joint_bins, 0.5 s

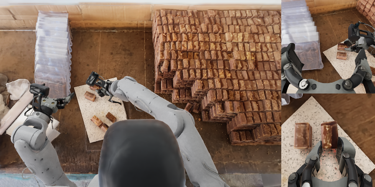R joints 5 -108 -49 -37 30 -16 12, 551 209 32, 32 67 -67, 90 -43 0, 31. L joints 82 -84 -123 -127 51 -32 -63, 460 341 227, 93 -26 -26, -27 -96 0, 121. Camera 66 -7 1112, 39 -1 -92, -1 -100 1

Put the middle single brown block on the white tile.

129 129 129 126 127 129 127 99 128 128 128 128 128 128 128 255
